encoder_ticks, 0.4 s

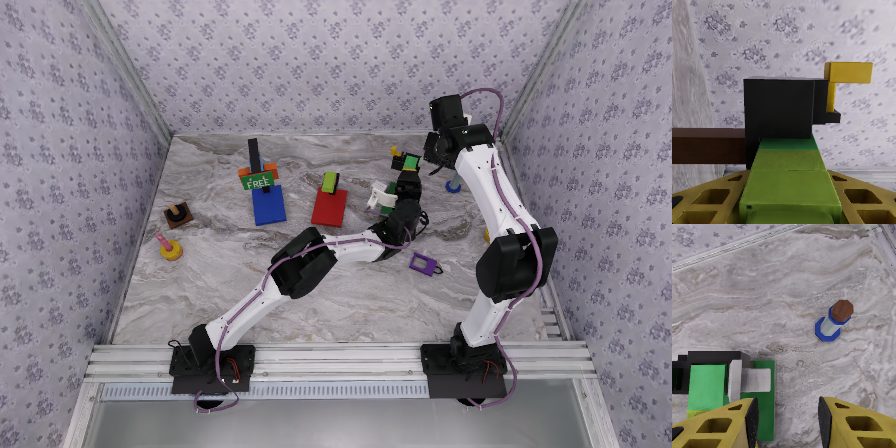R joints 11 101 101 -56 17 25, 448 -268 240, 58 -20 -79, -35 -94 -2, 30. L joints -61 151 114 42 -50 -89, 457 -195 153, 99 -14 4, -4 3 100, 31. Camera -169 -1 957, 50 0 -86, 0 -100 -1
2168,3196,3194,1411,2240,2338,30,1359,3771,3340,2521,1475,1034,31

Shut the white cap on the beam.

2164,3189,3168,1450,2216,2320,30,1359,3771,3340,2521,1475,1034,20
